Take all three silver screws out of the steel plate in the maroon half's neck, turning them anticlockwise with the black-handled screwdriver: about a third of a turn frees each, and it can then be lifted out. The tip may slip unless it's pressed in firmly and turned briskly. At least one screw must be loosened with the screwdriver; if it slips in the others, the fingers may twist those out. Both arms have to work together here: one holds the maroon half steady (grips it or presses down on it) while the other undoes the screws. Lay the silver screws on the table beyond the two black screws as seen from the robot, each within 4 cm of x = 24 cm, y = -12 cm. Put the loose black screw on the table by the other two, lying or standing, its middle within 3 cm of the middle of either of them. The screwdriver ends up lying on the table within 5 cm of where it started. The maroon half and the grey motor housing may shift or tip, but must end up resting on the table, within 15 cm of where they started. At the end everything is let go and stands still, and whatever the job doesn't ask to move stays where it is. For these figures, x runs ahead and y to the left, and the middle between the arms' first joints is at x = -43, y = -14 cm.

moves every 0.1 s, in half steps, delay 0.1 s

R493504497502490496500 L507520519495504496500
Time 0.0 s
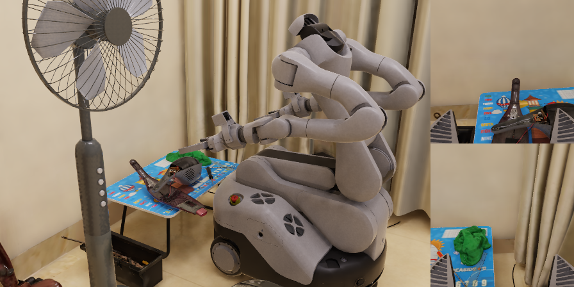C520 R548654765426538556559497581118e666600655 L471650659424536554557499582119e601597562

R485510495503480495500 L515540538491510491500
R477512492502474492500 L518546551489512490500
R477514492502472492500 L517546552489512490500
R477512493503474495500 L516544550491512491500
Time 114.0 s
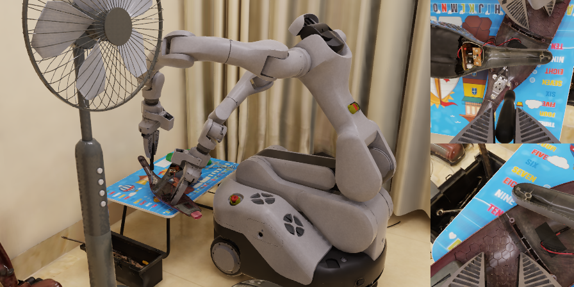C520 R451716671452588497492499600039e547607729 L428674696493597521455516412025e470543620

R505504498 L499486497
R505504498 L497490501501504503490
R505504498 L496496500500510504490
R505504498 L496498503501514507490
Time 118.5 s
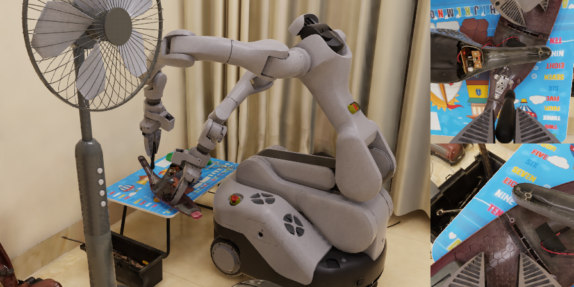C520 R451716671452588497492499600039e547607729 L428673696491597524447516417024e470542617

R505504498 L499504502
R505504498 L501504503
R505504498 L501504503
R505504498
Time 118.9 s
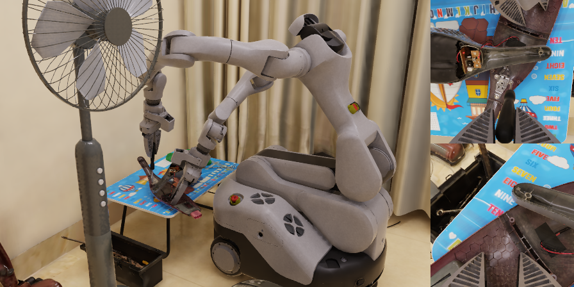C520 R451716671452588497492499600039e547607729 L428673696491597524447516417024e470543617

R505504498
R505504498
R505504498
R505504498
R505504498
R505504498
R505504498
R505504498
R505504498
R505504498
R505504498
R505504498
R505504498 L498500499
R505504498
R505504498
R505504498 L499500502
R505504498 L499502502
R505504498 L498502499
R505504498
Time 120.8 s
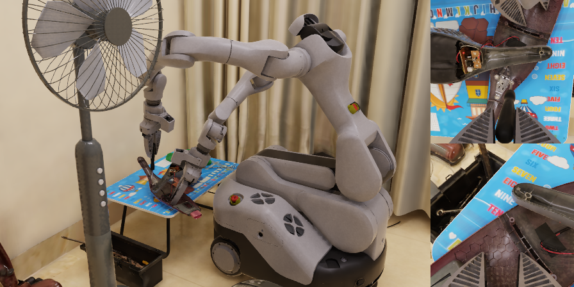C520 R451716671452588497492499600039e547607729 L428674697491597524447516417024e470543618

R505504498 L500502500
R505504498
R505504498
R505504498
R505504498
R505504498
R505504498
R505504498
R505504498
R505504498
R505504498
R505504498
R505504498
R505504498
R505504498
R505504498 L500502500
R505504498 L501502498499500502490
R505504498 L503504499
R505504498 L501502498502482501490
R505504498 L501502498504466497490
R505504498 L499502497504450495490
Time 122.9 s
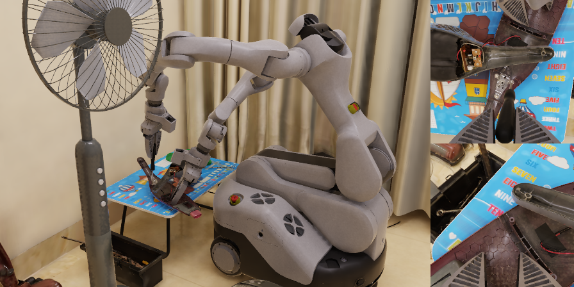C520 R451716671452588497492499600039e547607729 L428674697489597524453516413024e470543617

R505504498 L499502497503442495490
R505504498 L499502497505430494490
R505504498 L499502497506422492490e495522482
R505504498 L499502497506418492490e494526493
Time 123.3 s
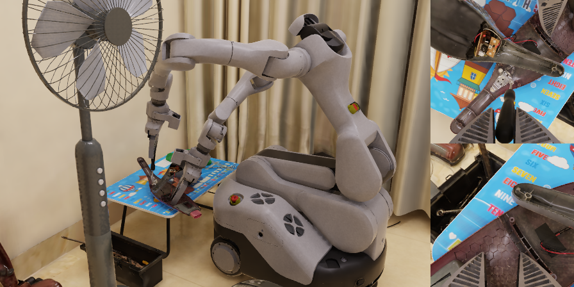C520 R451716671452588497492499600039e547607729 L428674697483596520495519402025e469545614

R505504498 L500506496506418492490
R505504498 L500506496505418494490
R505504498 L502504496503418493490
R505504498 L501504498503420493490
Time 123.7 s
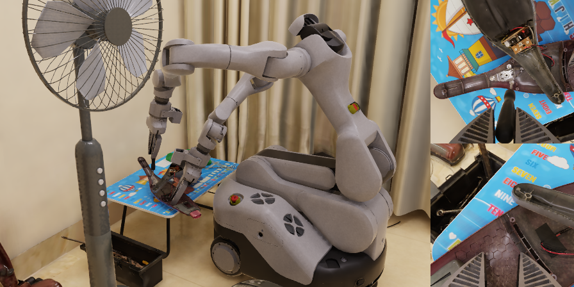C520 R451716671452588497492499600039e547607729 L429674696479597513551522417025e468549616

R505504498 L499504497503420493490
R505504498 L499506497503420493490e495546548
R505504498 L499508497503420495490e497554549
R505504498 L501514494503418495490
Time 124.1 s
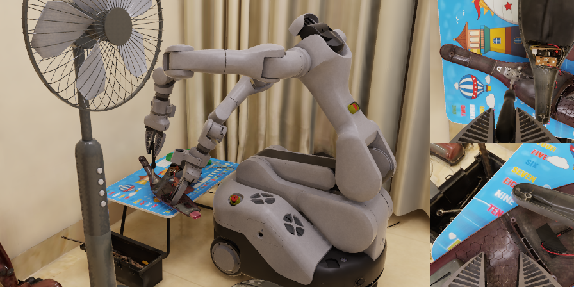C520 R451716671452588497492499600039e547607729 L429673696480598504589520460025e468553625

R505504498 L501512494503420493490
R508506497 L497502496503418493490
R507508499 L497496496503406493490e533456595
R507508499 L499492497503398493490e536468594
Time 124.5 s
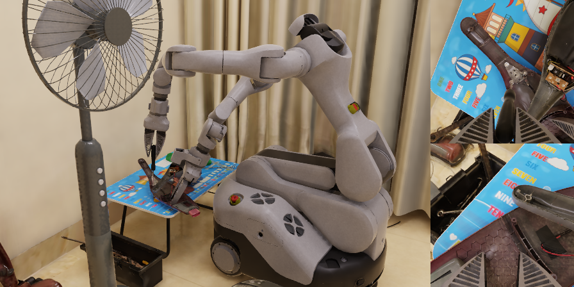C520 R451715671452587497492499600039e547606729 L430676696484599498599516506025e470554637

R507508499 L498492499504394491490e534486589
R507508499 L498492499503396493490e532496579
R507508499 L497490501505402494490e528502568
R507510499 L493490506504426495490e521504550
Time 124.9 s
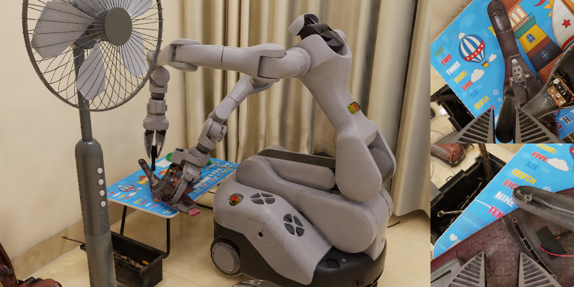C520 R451715671452587497492499600039e547606729 L431676695489599494591512539024e473551645

R507510499 L489490508503448499490e514504535
R507508499 L488490507502472501490e509504519
R509506500 L487494505501492503490
R507506499 L493498501
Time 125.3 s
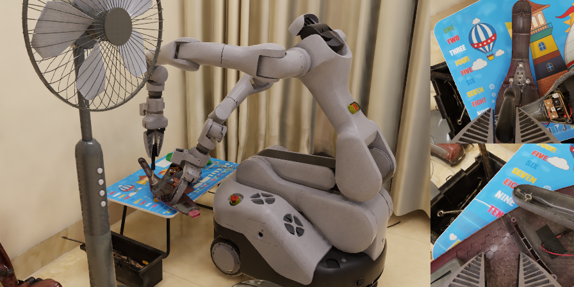C520 R451715671452588497492499600039e547606729 L431675696493600493578510562024e475552651

R507506499 L495500502
R507504499 L496500500
R507504499 L496500500
R507504499
R505504498
R505504498
R507504499
R507506499
R505504498
R503500499 L498498499
R500494500 L498494499
R515470501 L498490499
R529446500 L500490500
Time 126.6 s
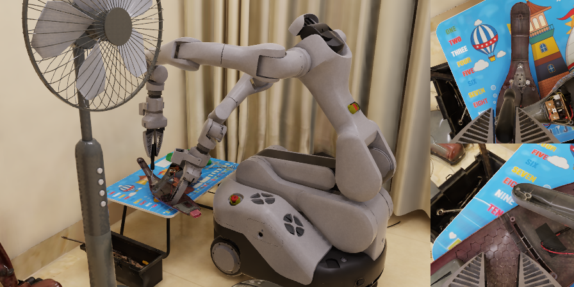C520 R452715671453588497492499600039e547606730 L430674696492599493577510562024e475551651

R530430503497502501500 L501488498e509478509
R525426507 L502488496e511476510
R523432508 L499480511
R522434519494508504500 L502480510
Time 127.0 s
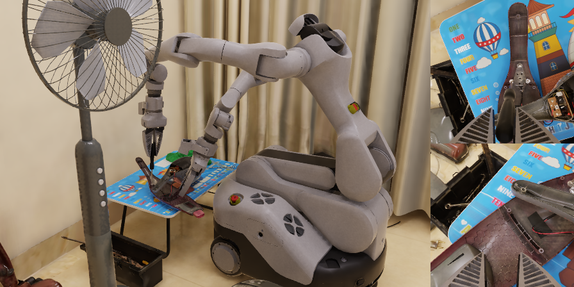C520 R461704671454589497492499600039e547601739 L430673695492599493577511563024e476549652

R521434530488516503500 L504480502
R512450530489514504500e509454551 L503482499
R508458539486518502500e516450556 L504476497e511474505
R504448553481524502500 L504468495e513466506
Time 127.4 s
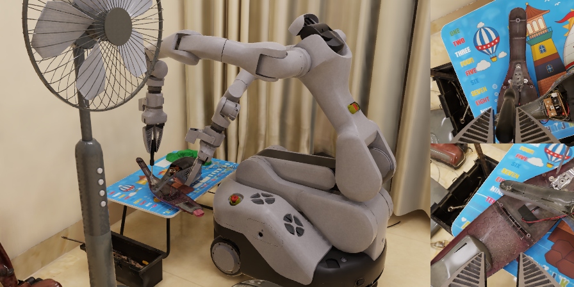C520 R467695676454589494500506600039e551596749 L430670695492599493577510563024e477546651

R500460547485520504500 L501466507
R506460549483520503500 L500456509508504506490
R511452556477526502500e549462565 L503444504513508510490
R512450565477530502500e554454565 L496424503518510513490
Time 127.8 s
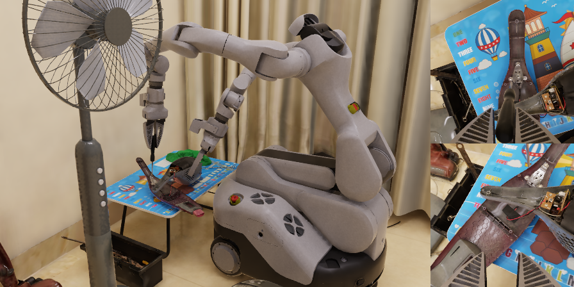C520 R470689684453588490514518597039e558591760 L431663695490599496578511561024e478539647

R505450564481526502500 L496418503520510514490
R505460551486520502500 L496428505518508513490e509440414
R508456554481524502500 L506440516521510516490e511452410
R511448561477528502500 L514446522524512520490
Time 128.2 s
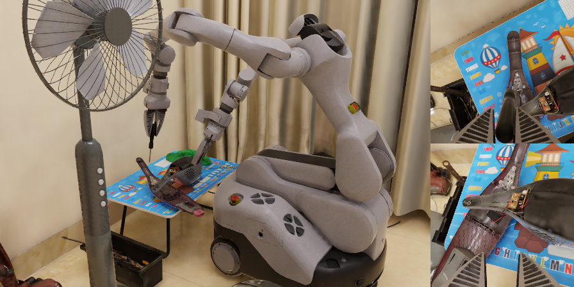C520 R474682694452586486529531591039e569586771 L431651696481598508582511557024e477528629

R513446572477532502500e582474547 L530474534526512519490
R512448569477530502500e582474538 L537500544527512517490
R505462551486520502500 L532510530517510510490
R502464552486522502500 L536516532517510510490
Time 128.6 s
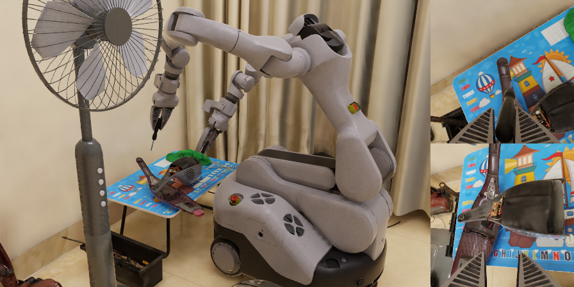C520 R479674705449584482545544578039e583583779 L436647703470592526585514551024e477526613

R501454554480526504500 L540524541521512516490
R497464545485520504500 L537524529515508509490
R488470541486520502500 L539524529515508509490e485544475
R480468539481524502500 L540526541521510516490e481558475
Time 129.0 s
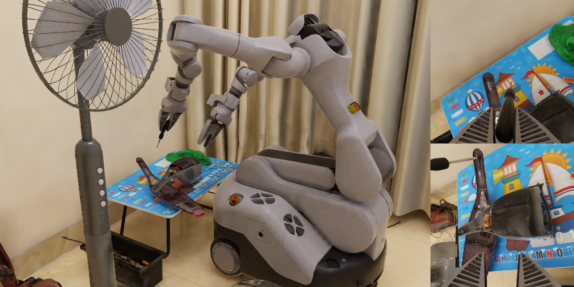C520 R480669713447582479555552566039e594582781 L441650710463584539587517547024e475531607

R480476533486520502500 L543528527514508507490
R477482535486522502500 L543530527514508507490
R470478537479526501500 L540528541519512516490
R476482533487520500500 L541528526514508507490
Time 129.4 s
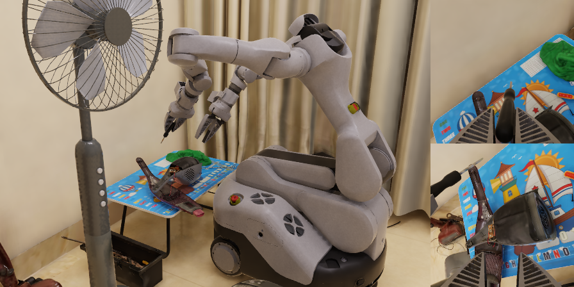C520 R476664719443579477564560548039e598583782 L448654719457572554588521542024e472541605

R476482533487520500500 L535526519511506505490
R470476537479526501500e515528496 L528520524513508510490
R465476547477530502500e519538493 L526522515507506503490
R476492546475532497500 L514514502
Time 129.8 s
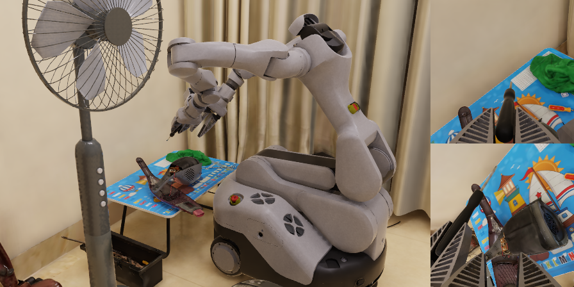C520 R472659723439576476569565533039e601585782 L453657723456566561589523540024e470547606

R475488544475532497500 L504504500
R467478546478532501500
R470482546476530500500
R488508536474528494500e509602462
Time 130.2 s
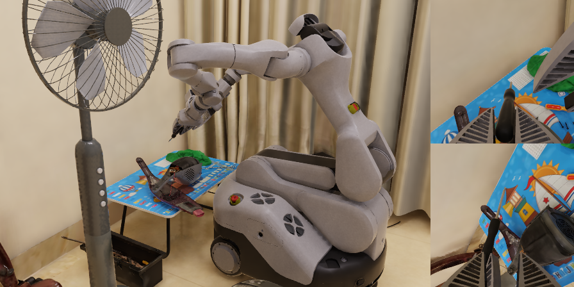C520 R464652732433571477572569507039e603592780 L454658723456566561589522540024e470548606

R504532515482518492500
R496530505487514494500
R478506514489514499500
R478504514489512499500
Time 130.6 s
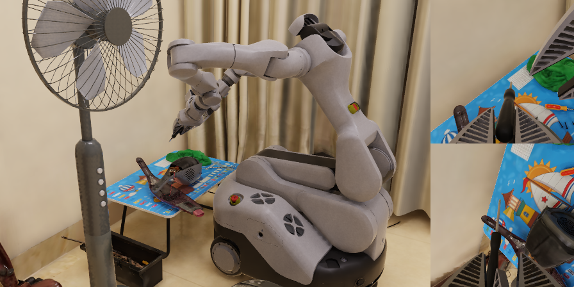C520 R462654736433570477573567490039e603605775 L454658723457566561589522540024e470548606

R488506507494508499500
R490506502e490532480
R488504503e489536477
R492514498
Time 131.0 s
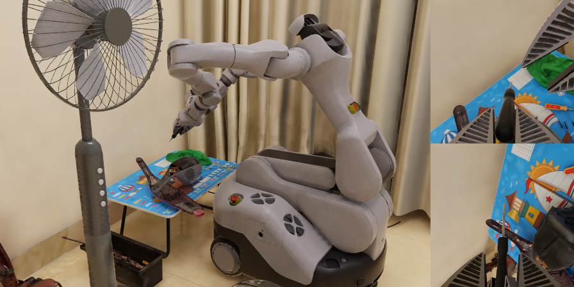C520 R459655737432569477573567484039e601610772 L454658723457566561589522540024e470548606

R491510500
R487502505
R487502505500502500500e488524483
R490500502e490526480 Le501490507
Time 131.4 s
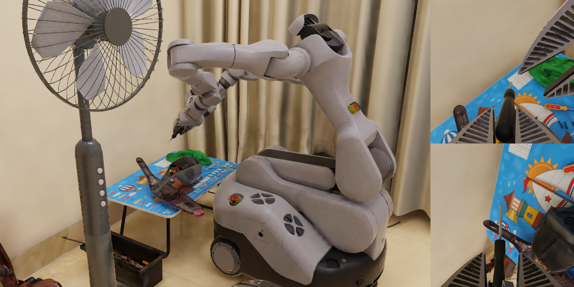C520 R458657737432570477573566483039e600613770 L454658723457566561589522540024e470548606

R495502497 Le501490507
L496492503
R495494506
R496494509
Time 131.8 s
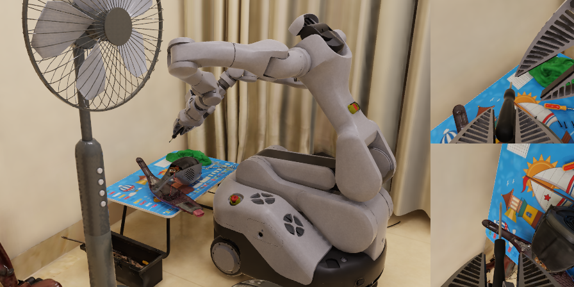C520 R458658736432570476574565483039e599616768 L454658723457566561589522540024e470547607

R496494509
R497496505
R498498504
hold
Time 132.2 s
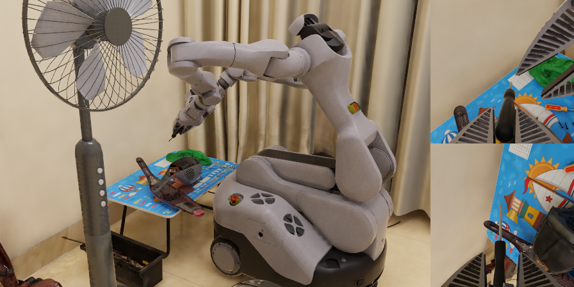C520 R457657736432570477573566483039e599616768 L454658723457566561589522540024e470547607

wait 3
R487510499
R476522495498500499500
R482518492
R482512492
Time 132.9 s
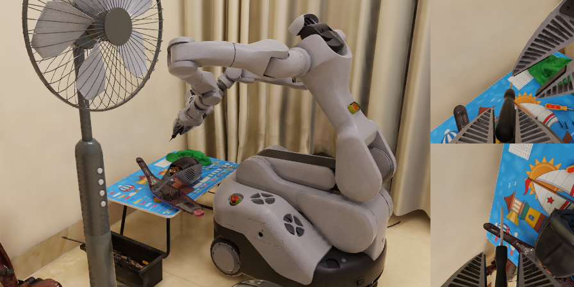C520 R454660736432570477573565482039e596618766 L454658723457566561589522540024e470547607

R482516492e484518482
R482516492e485520480
R488516488
R494510493
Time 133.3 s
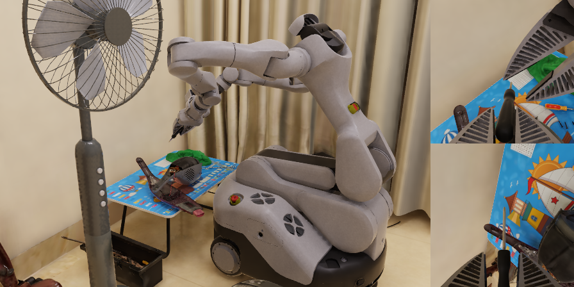C520 R451662736432570477573566482039e594620764 L454658723457566561589522540024e470547607

R494508495
R494510495
R493512492
R493510492
